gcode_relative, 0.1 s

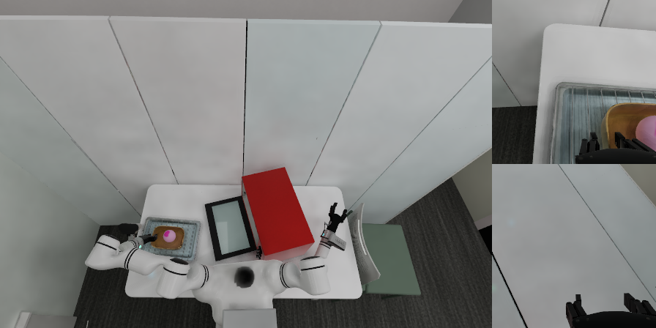R 372 -518 165, 85 -48 21, -32 -80 -51, 62. L 268 482 63, 49 -15 -86, -8 -99 13, 25. Camera -148 12 1445, 53 -2 -85, -2 -100 2

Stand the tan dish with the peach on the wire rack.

T2 G91 G1 X-3.9 Y0.6 Z11.2 A0.0 B0.0 C0.0 S24.5
